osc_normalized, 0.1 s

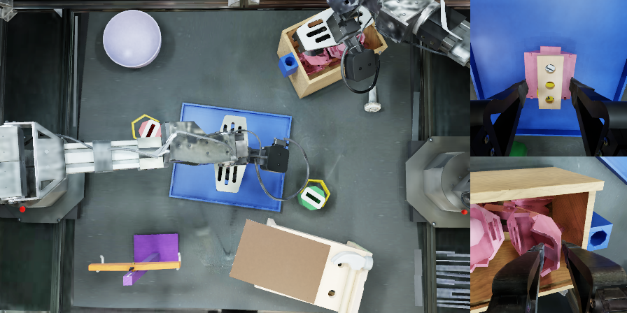R 275 -142 121, -9 20 -98, -42 88 22, 17. L 53 26 56, 0 -1 -100, 100 -10 0, 46. Camera 0 -8 853, 7 3 -100, 1 -100 -3

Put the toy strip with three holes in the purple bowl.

[0.003, -0.001, -0.019, 0.000, 0.000, 0.000, 1.00, -0.001, 0.001, -0.002, 0.000, 0.000, 0.000, -0.51]
